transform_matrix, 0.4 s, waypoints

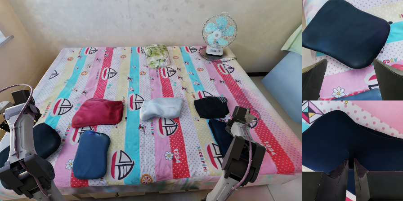R 388 -565 84, 35 -56 -76, -85 -52 -1, 9. L 388 567 258, 14 77 -62, 98 -19 -1, 85. Camera -58 -37 894, 68 -4 -73, -7 -100 -1
right matrix: 0.389 -0.854 0.346 0.388 -0.649 -0.520 -0.555 -0.565 0.654 -0.009 -0.756 0.084; gripper: 0.009
left matrix: 0.126 0.982 0.138 0.388 0.604 -0.186 0.775 0.567 0.787 -0.014 -0.617 0.258; gripper: 0.085

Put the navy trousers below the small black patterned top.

right matrix: 0.395 -0.857 0.331 0.383 -0.648 -0.515 -0.561 -0.567 0.651 0.007 -0.759 0.067; gripper: 0.000
left matrix: 0.103 0.987 0.124 0.378 0.600 -0.161 0.784 0.573 0.793 -0.006 -0.609 0.262
